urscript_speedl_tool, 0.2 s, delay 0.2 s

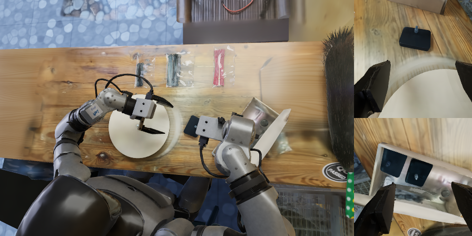R 37 608 27, 0 100 0, 28 0 96, 69. L -157 649 84, 78 57 -26, -28 -5 -96, 79. Camera 708, -18 97 13, 98 19 0

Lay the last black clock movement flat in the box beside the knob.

speedl(in_tool([0.028, 0.004, 0.002, -0.02, -0.02, -0.35]), a=5) # right
rq_move(31) # right
speedl(in_tool([-0.018, 0.005, -0.057, 0.15, 0.04, -0.14]), a=5) # left
rq_move(0) # left
